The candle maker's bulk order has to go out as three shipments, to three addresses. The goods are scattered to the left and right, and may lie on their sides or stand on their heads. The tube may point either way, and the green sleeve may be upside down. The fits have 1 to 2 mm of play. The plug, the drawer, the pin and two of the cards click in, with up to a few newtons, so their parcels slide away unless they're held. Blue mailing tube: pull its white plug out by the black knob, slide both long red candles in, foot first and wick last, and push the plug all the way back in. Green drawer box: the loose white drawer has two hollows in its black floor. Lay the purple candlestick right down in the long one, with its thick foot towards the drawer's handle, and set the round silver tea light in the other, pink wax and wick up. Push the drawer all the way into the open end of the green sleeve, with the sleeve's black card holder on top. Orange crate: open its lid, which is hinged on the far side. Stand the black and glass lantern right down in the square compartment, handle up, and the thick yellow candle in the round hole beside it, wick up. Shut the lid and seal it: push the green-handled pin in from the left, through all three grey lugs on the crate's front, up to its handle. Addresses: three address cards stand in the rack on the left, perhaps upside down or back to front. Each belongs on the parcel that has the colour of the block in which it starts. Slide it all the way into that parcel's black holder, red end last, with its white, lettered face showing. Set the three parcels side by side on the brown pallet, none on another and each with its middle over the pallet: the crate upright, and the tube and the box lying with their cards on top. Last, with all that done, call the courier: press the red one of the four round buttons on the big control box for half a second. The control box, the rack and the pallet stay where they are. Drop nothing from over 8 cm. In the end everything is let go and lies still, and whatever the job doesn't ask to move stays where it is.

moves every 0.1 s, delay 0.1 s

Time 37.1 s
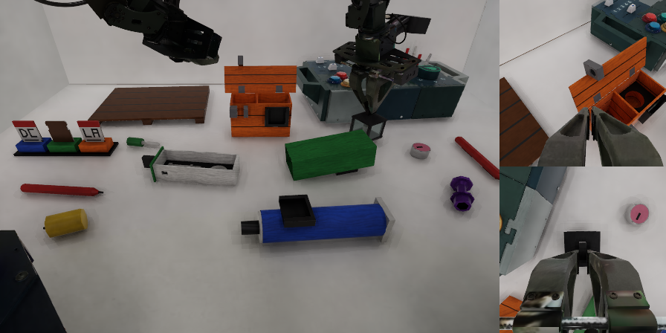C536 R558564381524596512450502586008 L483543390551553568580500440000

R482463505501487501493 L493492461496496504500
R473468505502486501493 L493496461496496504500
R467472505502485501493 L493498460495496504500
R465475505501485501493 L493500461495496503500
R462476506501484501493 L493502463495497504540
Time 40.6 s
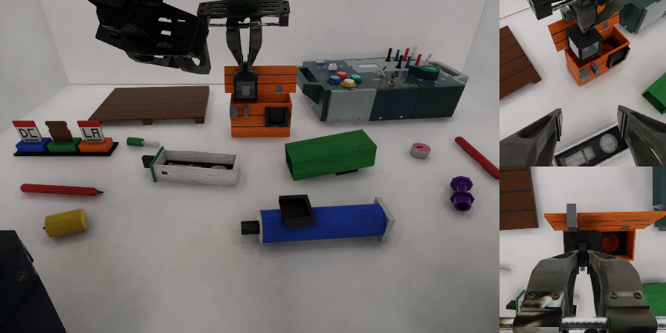C536 R496548392502597525400502502008 L478538360538565566587500450049

R498496500
R500496501
R499495501
R501496501
R501496501
R500496501
R500497500
hold
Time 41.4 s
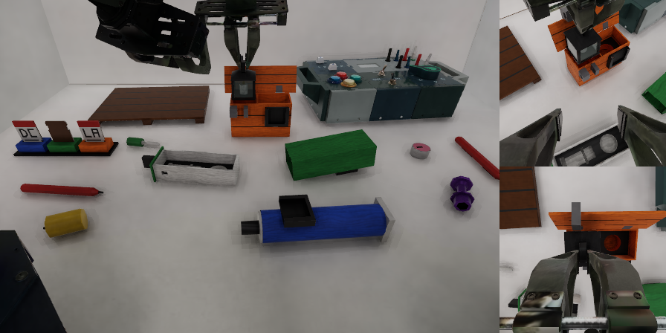C536 R496548392501597526400501501008 L478538360538565566587500450049

hold
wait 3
R501503498
R502506496
R502505497
R501505497
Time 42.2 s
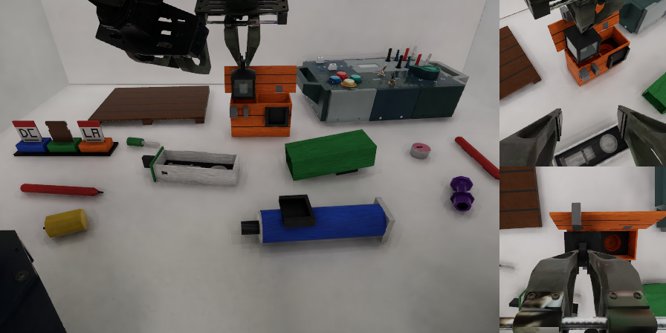C536 R496548392501597526400500501008 L478538360538565566587500450049

R501504498
R501503498
R501504498
R501502499
R500503498
R500502498
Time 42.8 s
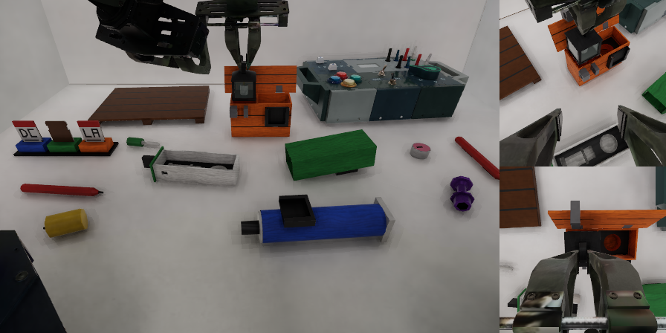C536 R496548392501597526400501501008 L478538360538565566587500450049

hold
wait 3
R501504500
R501506500499500499493
R501507500
R501508499
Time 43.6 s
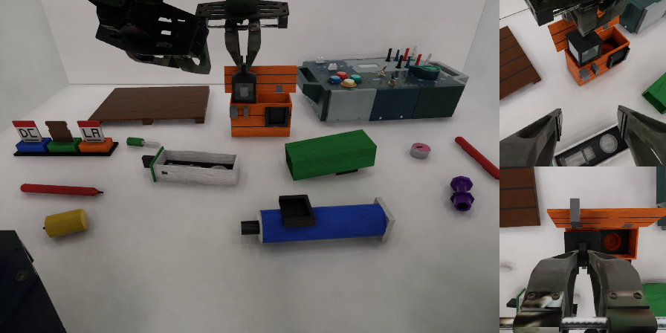C536 R496549391501597526400501501008 L478538360538565566587500450049

R501510500
R500511499
R501512499
R501515499
R501517499
R502520498498500498493
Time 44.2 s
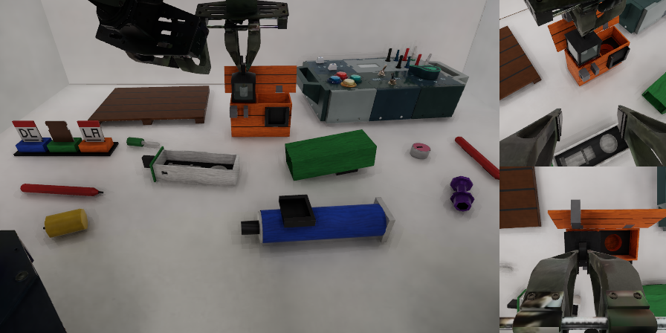C536 R496549392500596527400500501008 L478538360538565566587500450049

R502520498
R501521497
R501520498
R502520498
R502521498
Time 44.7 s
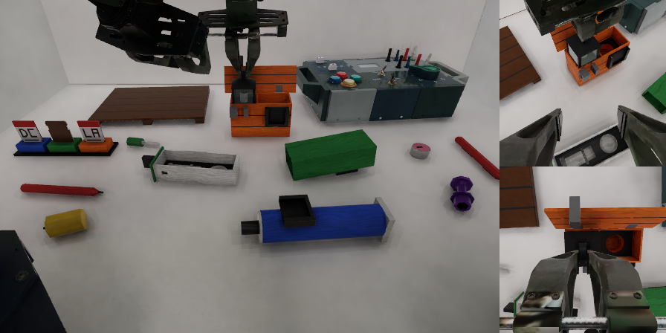C536 R496553392501596527400500501008 L478538360538565566587500450049

R502520498
R502520498
R501520498
R502520498
R502520498
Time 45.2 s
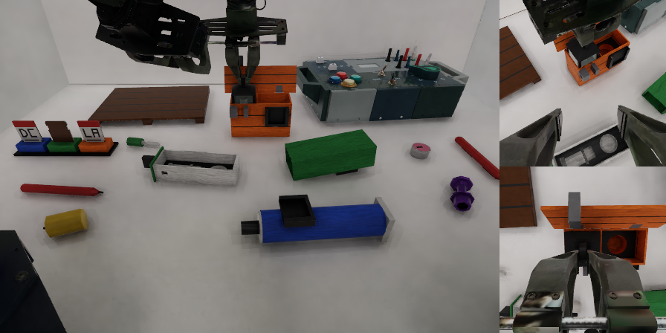C536 R496556392501596527400500501008 L478538360538565566587500450049

R502521498
R503521498
R503521498
R502521497498500498493
R503520498
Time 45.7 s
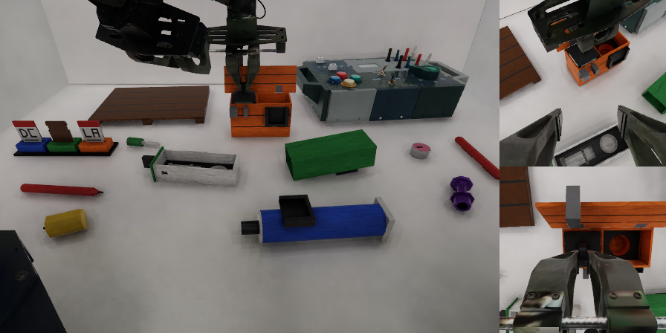C536 R496559392501596527400500501008 L478538360538565566587500450049

R503520498
R503521498
R503520498
R503520498
R503521498
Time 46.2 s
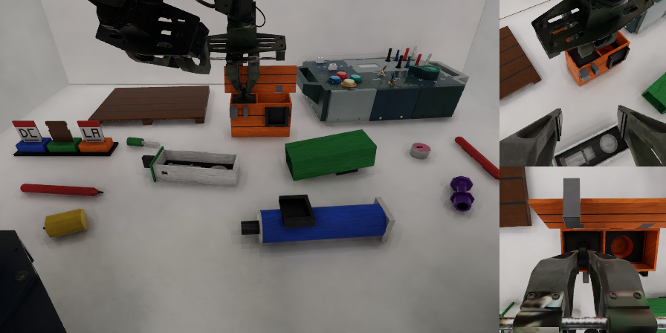C536 R495562392501596527400501501008 L478538360538565566587500450049

R502520497
R502517498
R502514499499500500493
R502513499
R502512499
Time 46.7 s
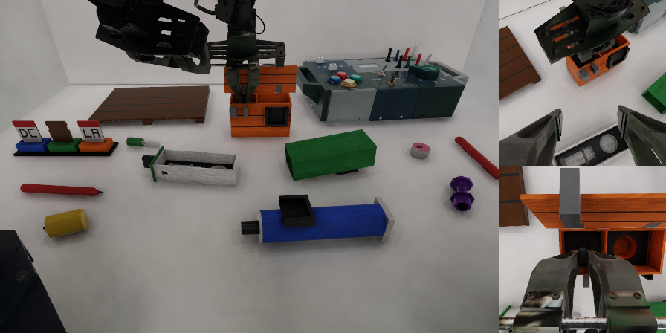C536 R495565392500596527400500500008 L478538360538565566587500450049

R502510499
R503510499
R503510499
R502509499
R502507499
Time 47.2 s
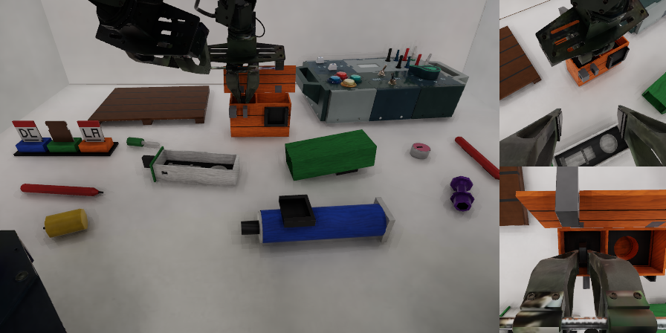C536 R495566391500596527400500500008 L478538360538565566587500450049

R502503500
R502501500
R502502500
hold
hold
R501502500
hold
R502503499
hold
R500500500
R500500500
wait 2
R500502500500500500514 L494503494499502508500
R500504498500500500514 L488506488497505515500
R499493501501500500511 L482508481495506519500
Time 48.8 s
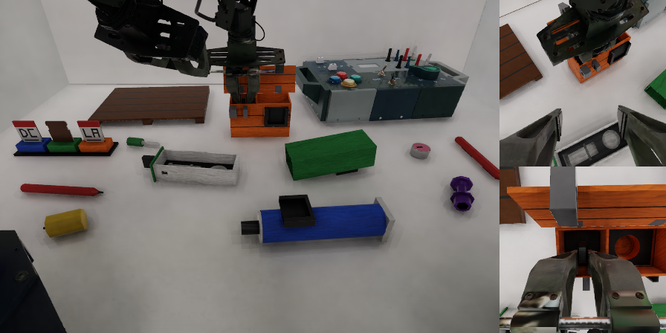C536 R496568391501597526400501500019 L476539358534569564585507448049

R496479504502500502500 L476509478494506520500
R497466503 L473513474493507521500
R496451505503500502500 L471517470492507521500
R494454506504499503500 L480512480494504514500
R494466506504499503500 L480513479493504514500
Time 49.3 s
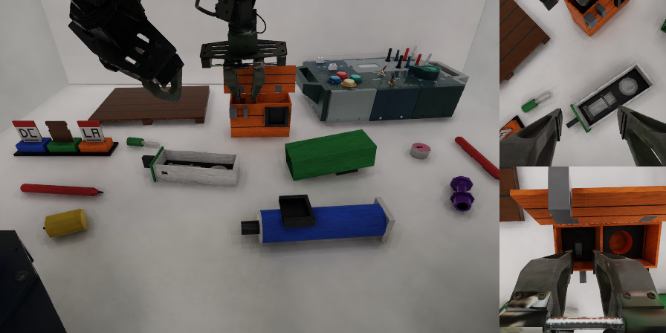C536 R496563390502597524400502501021 L467543349519581555576523439049

R495477505503500503500 L476516476491505516500
R494479506504500503500 L473519473488506518500
R494480505504499503500 L471520472487507519500
R494479506504499503500 L474520473486506518500
R495484505503500502500 L474521473484505518500
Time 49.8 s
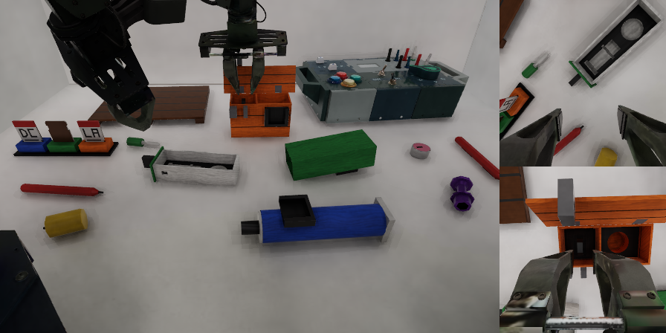C536 R496558391501597525400501501021 L457550339501592540562531428049

R497491502 L476522475483506518500
R498495501 L477521477483506517500
R499497500 L481519481483505516500
L483519483483505515500
L484519484482505515500
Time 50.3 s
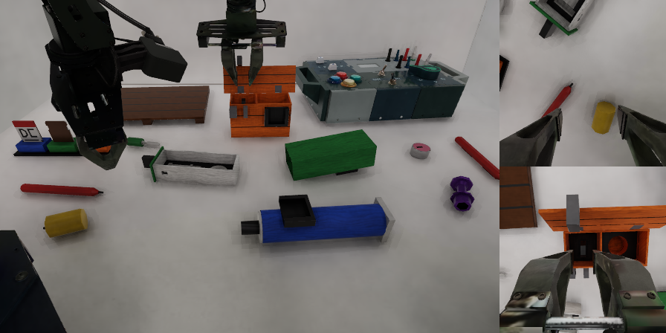C536 R495556392500596527400500501021 L449558331481597518549525416049

L485518485482505515500
R499501499 L486519486482504514500
L489517489484504512500
L491514492487503510500
R500501499 L493511493490502508500
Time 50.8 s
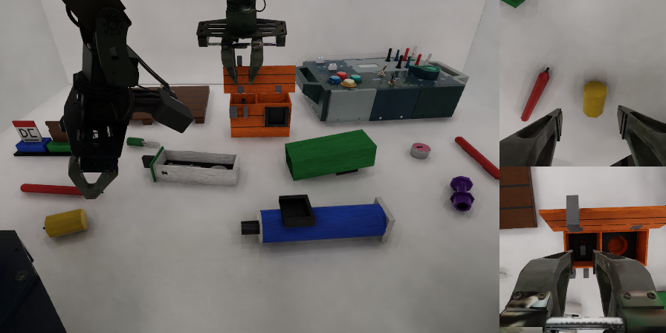C536 R495556392500596527400500501021 L444566326464593496538511408049

R500501498 L494509495492502506500
R500503498 L495508496493502505500
R501504498 L496508496493502505500
R501505497 L495508496493501505500
R503506497499500499500 L496507496493502505500
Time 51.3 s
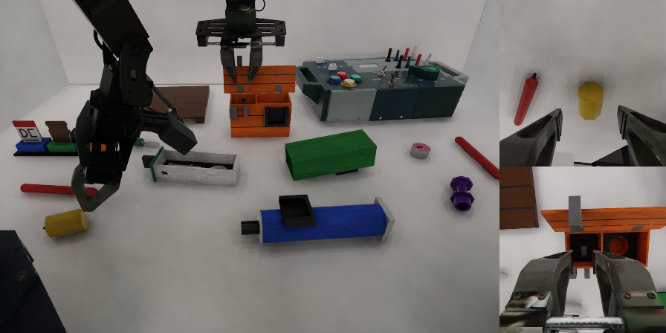C536 R495556392500596527400499501021 L443570325456589487536504407049

R503505497 L496504496495501504500
R503505497 L497502496497501503500
R502504497 L498500497
R503505497 L497499497
R502504497 L497499498
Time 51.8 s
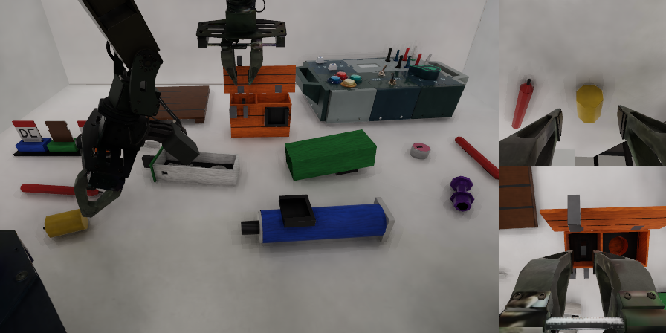C536 R495556392500596527400500501021 L442572324453587484534501406049

R501502499 L497499497
R500502499 L497500497
R500502499 L498500498
L498500498
L498500498
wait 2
L495504495
L490508492499499500500
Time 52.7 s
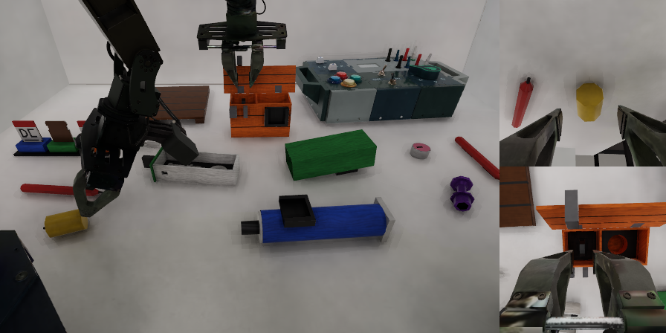C536 R496557391501596527400500501021 L442572324452586484533501406049

L491508493
L491509495
L493510497
L493510497
L495507497
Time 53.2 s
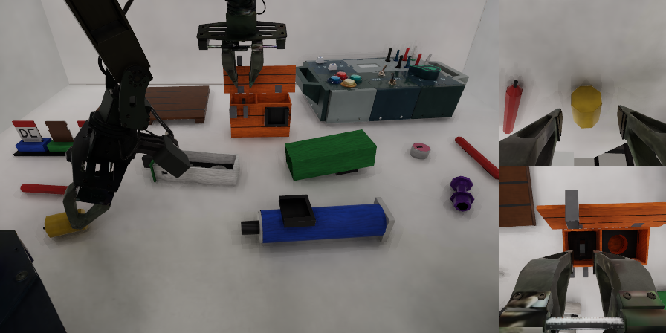C536 R495557391501596527400500501021 L438576322452586483533500406049

L496507499
L496507500
L496508500
L496508501
L497506501
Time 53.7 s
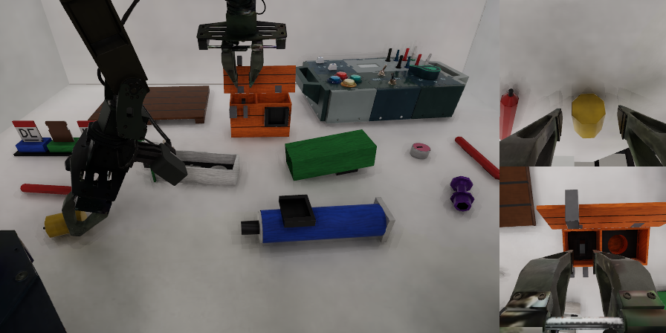C536 R495557391501596527400500501021 L437579322452586483533500406049

L498503500
L499502500
hold
hold
hold
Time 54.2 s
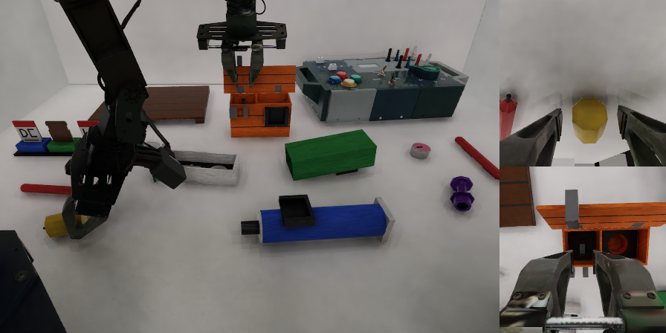C536 R495557391501596527400500501021 L437580322452586483534500406049

hold
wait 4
L500500501501500499469
L501499502501500499469
R501477499501497501500 L500484500500500500482
R502454497502494501500 L500469499500500500490
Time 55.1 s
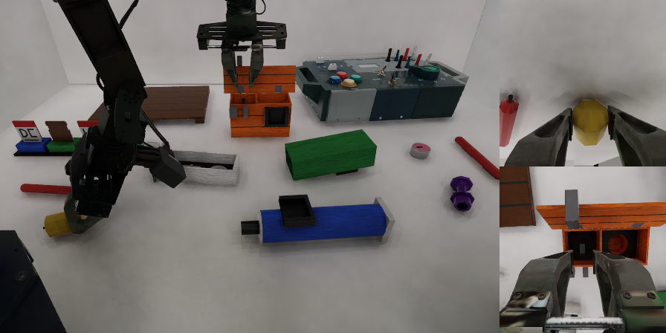C536 R496556391501596527400501500021 L437579322453586483534500406029

R503443495503493502500 L502469500499495500490
R504445493504493503500 L504476500496490500490
R505452491503492502500 L506481501495488500490
R504468493502494501500 L506486504497491499490
R505470491502494502500 L510488506497491499490
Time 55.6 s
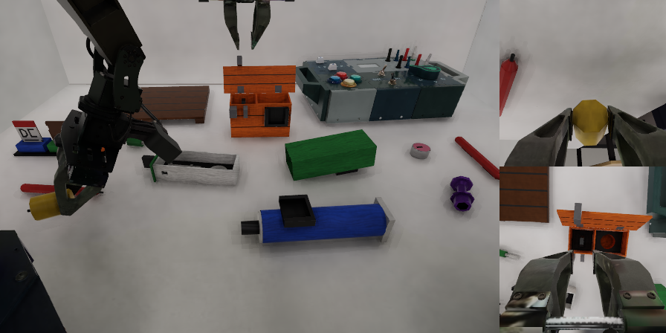C536 R497535389495595531401498490021 L437570321454584472545495411029

R507467487503492502500 L513487507497489499490
R507460484504490503500 L515486508496488499490
R506471489503493502500 L510490506497492499490
R506473487504492502525 L511491507496492499490
R509473482504490502525 L514491507495490499490
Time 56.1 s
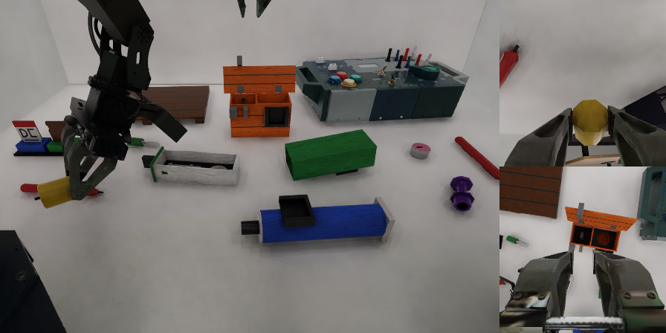C536 R500523384489593534402496478033 L441565322460582460559490420029

R510467478505488503513 L516489506494488499490
R507477484504491502500 L512492506497492499490
R508480482504490503500 L513492506496490500490
R510480476505487503500 L517491508495487500490
R512478476505487503500 L518490508495487499490
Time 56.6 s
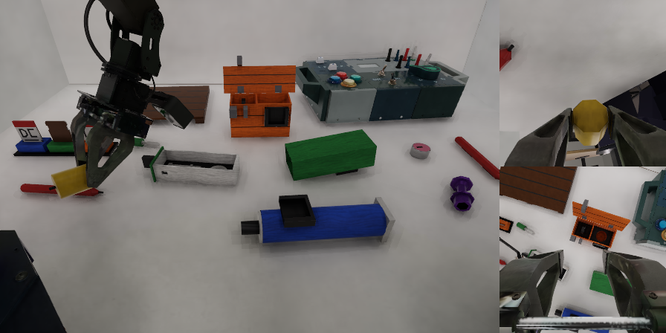C536 R503512377480591538407495464045 L446562323467579449570485430029

R513481474506486504500 L520489509495486499490
R515485471506485504500 L523488510494484500490
R513490478504488503500 L519490509495487499490
R514496476504487503500 L521489509494486499490
R517499472506485503500 L525488510493483499490
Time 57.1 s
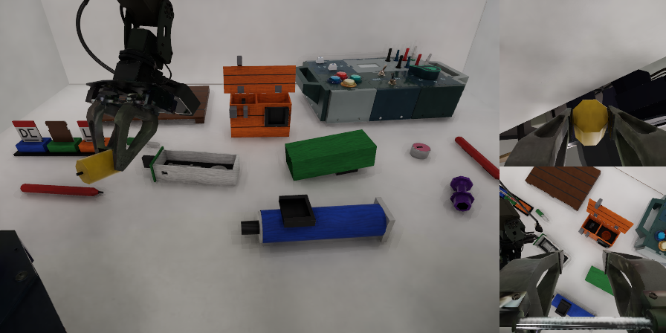C536 R509502363465585540420495441045 L455558326481573434585478451029

R517504468507483505500 L529487511492481499490
R516510467507482505500 L530487512492480499490
R514522470506482505500 L530487513492480499490
R512531473505483504500 L529487513492481499490
R508527483502490503500 L521490510495487498490
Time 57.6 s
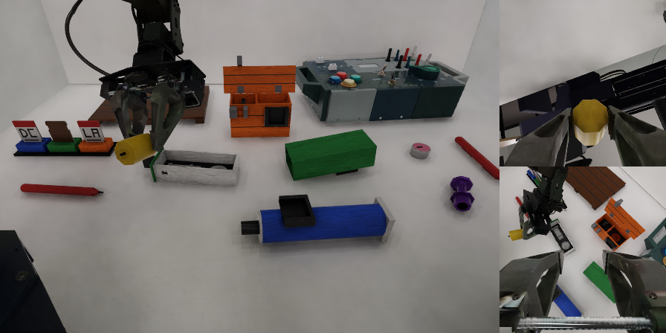C536 R515505348447576537442500418045 L467554330502563422595475483029

R504531489501493503500 L519490509496488498490
R502540491501492503500 L520490509495487499490
R502543492502492503500 L521490510495487499490
R500545496500494502500 L522490510495487498490
R498548500499496502500 L523490510495486498490
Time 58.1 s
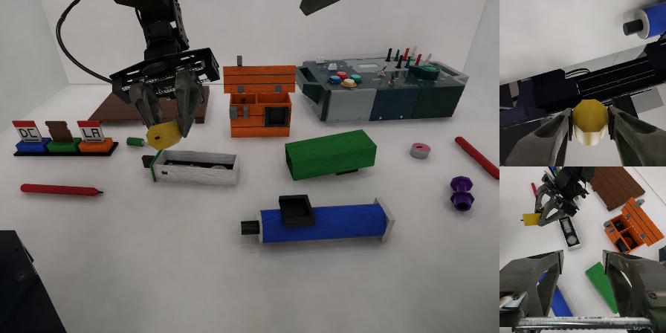C536 R516516343439572534455504411045 L474551332516556419597475502029

R497546501498497501500 L520490510496487498490
R499532502496500501500 L523489511495485499490
R501519501495502500500 L527488513494482499490
R502513502496503499500 L530487514493480498490
R503512501496502499500 L530487514492479498490
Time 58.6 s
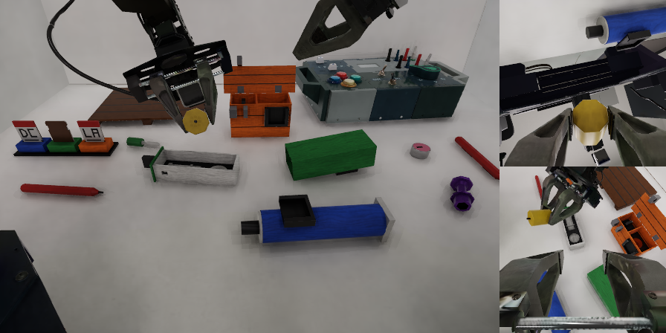C536 R515526343436570533459505409045 L485548336539547421592478532029

R502512500496501499500 L530487513492479498490
R502512500496501499500 L529488514493479498490
R502509500 L529489514493479498490
R501505500 L528489512492479498490
R501502500 L526490510492480499490
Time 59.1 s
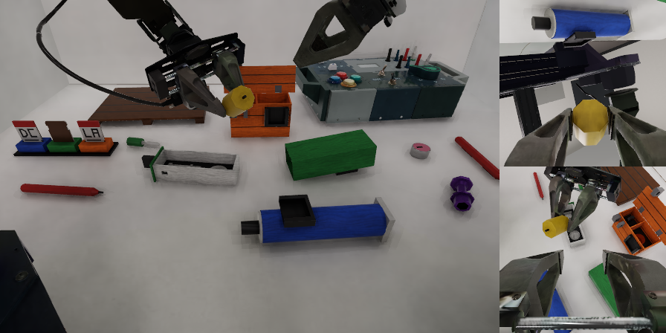C536 R515529343437571531458503409045 L496545341561538430579483559029

L522490509494482499490
L518490508496486498490
L515489507497488498490
L514488506498489498490
L513488505498490498490
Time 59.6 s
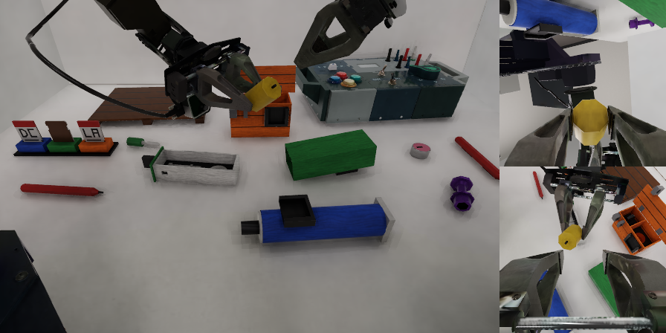C536 R515529343437571531458502409045 L503544344577531444560492579029

L512487505498490499490
L509489503500494499490
L509488503499491498490
L511488503497487498490
L510489503497488499490
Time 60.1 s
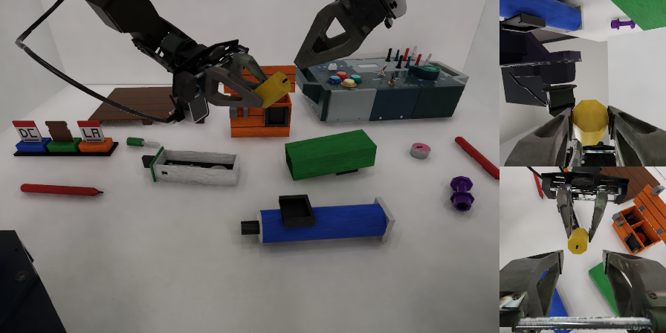C536 R515529343437571531458502409045 L507544346585528455547498588029

L507489503499493499490
L505490502501497498490
L504490500
L503490500503500498490
L503490501
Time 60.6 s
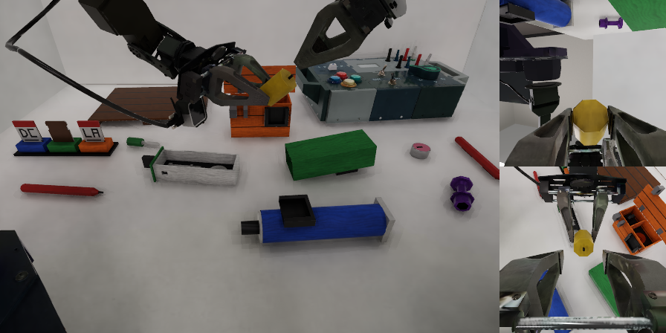C536 R515529343437571531458502409045 L508543346588526460541500591029

L503490501503500499490
L503493500
L502496499
L502498499
L501498499
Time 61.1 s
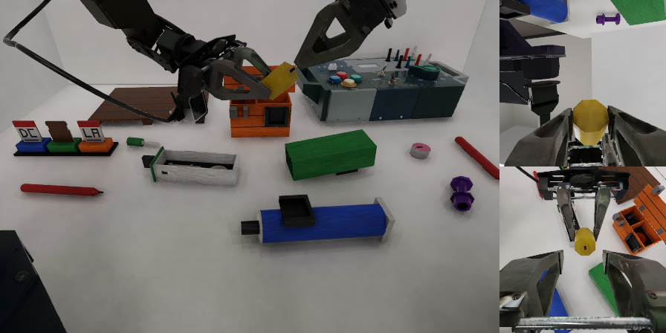C536 R515529343437571531458502409045 L508541346588527461541498591029

hold
hold
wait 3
R497504502500500502500
R495510503500499503500
R493510506500500503500
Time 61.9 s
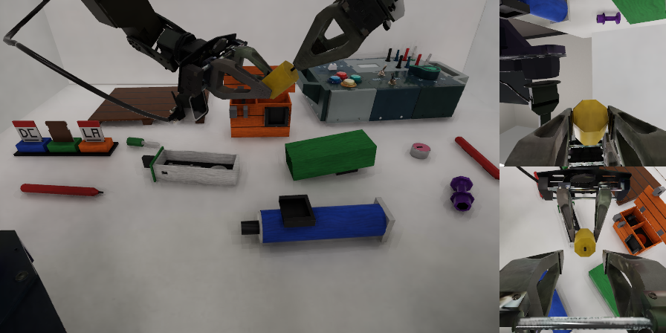C536 R515531343436570530460503408045 L508541346588527461541498591029

R491507506
R491504506500501502500
R492502505
R491501502
R491502501
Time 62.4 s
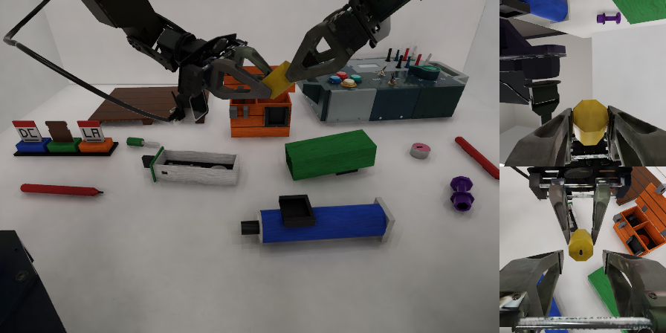C536 R513534345435569531458502409045 L508541346588527461541498591029

R491504500500499500500
R493503500
R494499500
R495497500
R495495500
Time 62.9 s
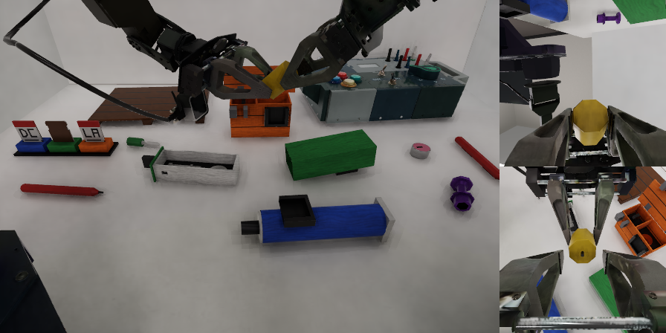C536 R512537345435570531458501409045 L508541346588527461541498591029

R495496501
R495496500
R496497500
R497497500
R498498501
hold
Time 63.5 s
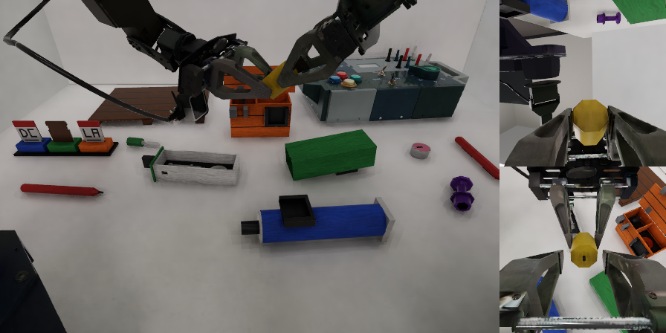C536 R511536345435569531459502409045 L508541346588527461541498591029

hold
hold
hold
R500500499500500500473
R501500500500500500473
R500500500500500500485
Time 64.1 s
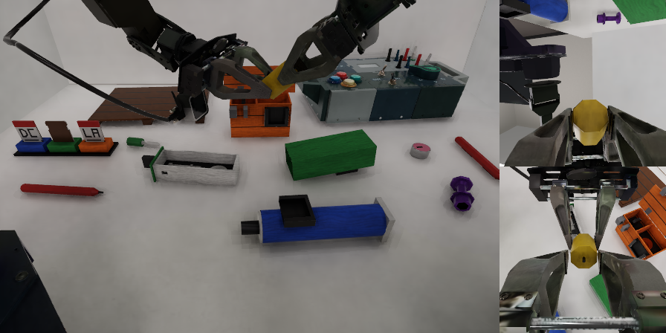C536 R511536346435569531459502409030 L508541346588527461542498591029

R500500500500500500489
R500500500500500500489
R501500500500500500489
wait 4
R500500500 L500500501500500499514
L500501500499500500513
L493498503499500500509
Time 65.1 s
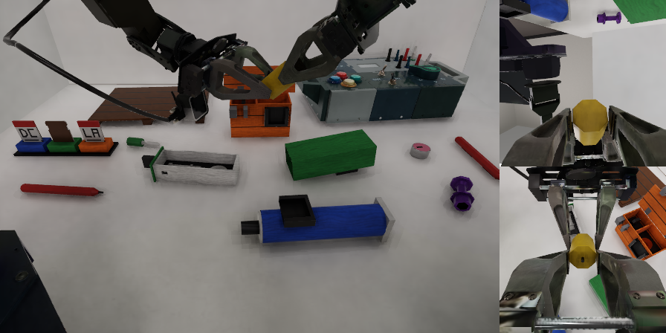C536 R511536346435569531459502409030 L508541346588527461541498591036

L487496506
L475493512
L466490518
L471490517
L482490513509504499500
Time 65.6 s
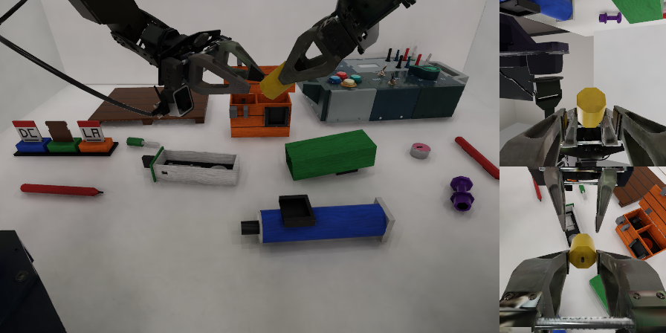C536 R511536345435569531459502409030 L499538350588526460541499591041

L492491509516508499500
L495492509520511499500
L496492510521512499500
L495493512522512498500
L495494514522511498500
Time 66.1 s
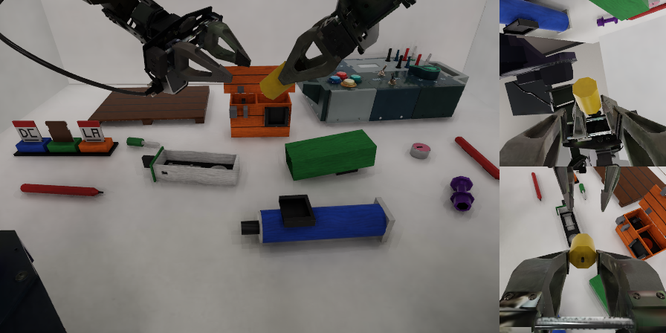C536 R511536345435569531459502409030 L496536353582536456554476581041

L494495515522511498509
L494495515522512499509
R500500505497504497490 L494496516522512499505
R501501510493508494490 L494495517522511499500
R499502516492509491490 L494496516522512498500
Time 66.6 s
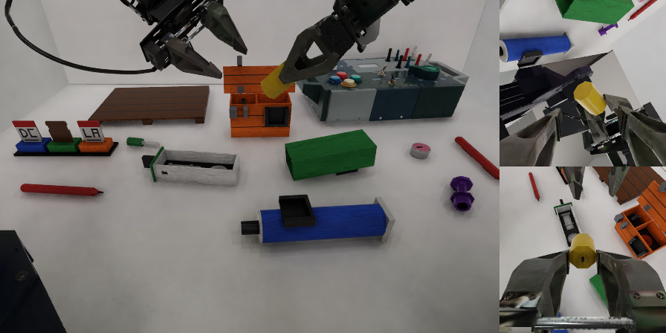C536 R511536347438572531453497412030 L493536359576548455565453560049

R499502522492508489490 L494495518523511498500
R498502529492508487490 L494495519523511498500
R499503534490510486490 L493496520523511499500
R499504537490511486490 L493496520523511499500
R499504539490511486490 L493496519523511499500
